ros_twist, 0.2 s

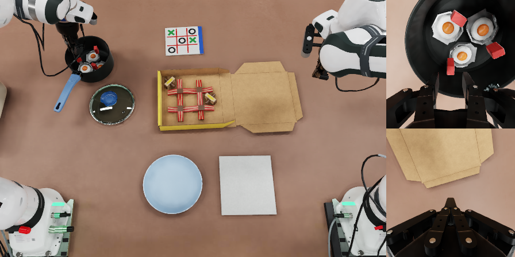R 412 -377 176, 2 -1 -100, 97 -24 2, 0. L 566 471 98, -14 18 -97, -78 -62 0, 36. Camera -108 16 1032, 36 1 -93, 0 -100 -1

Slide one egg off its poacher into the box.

right_twist: {linear: {x: 0.000, y: 0.000, z: 0.000}, angular: {x: 0.00, y: 0.00, z: 0.00}}
right_gripper: {position: 0.000}
left_twist: {linear: {x: 0.000, y: 0.001, z: -0.009}, angular: {x: 0.00, y: 0.00, z: 0.00}}
left_gripper: {position: 0.036}
